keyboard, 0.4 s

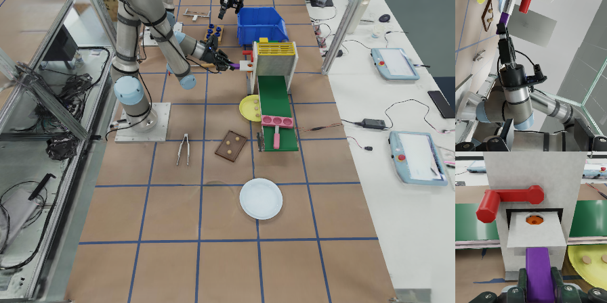R 19 850 1002, 86 50 -1, -1 0 -100, 27. L -34 741 1309, -18 -10 -98, 35 -94 3, 65. Camera 998, 0 87 50, 100 1 0

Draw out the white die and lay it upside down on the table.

R> a13 x27
